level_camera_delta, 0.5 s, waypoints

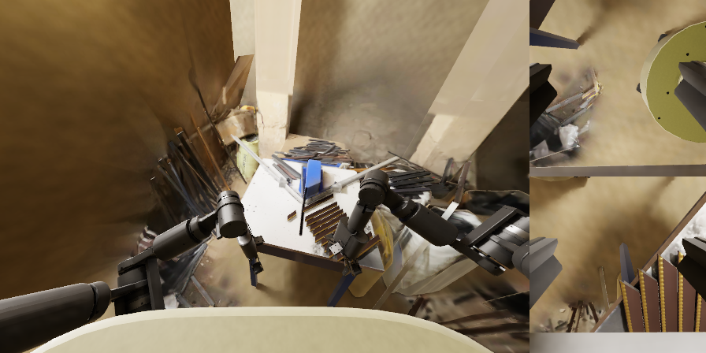R 275 641 328, -1 100 0, -35 0 94, 78. L -35 646 337, 16 98 7, 40 0 -92, 78. Base. Camera 840, 0 60 80, 100 -1 0

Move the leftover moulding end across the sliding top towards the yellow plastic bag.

R500500500500500500500 L500500500 B525499511
